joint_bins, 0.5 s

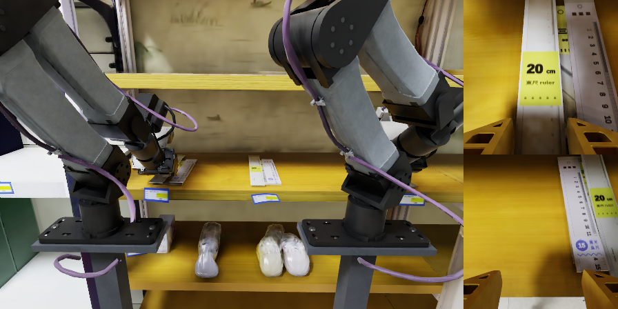R joints -63 49 16 -27 -44 -50, 186 -341 63, 79 0 -62, 0 -100 0, 55. L joints -17 55 6 6 -12 -10, 247 188 23, 75 -2 -66, -4 -100 -1, 35. Camera -414 -8 282, 95 2 -31, 2 -100 0

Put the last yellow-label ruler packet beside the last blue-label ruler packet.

128 128 128 128 128 128 154 130 127 128 128 129 128 83
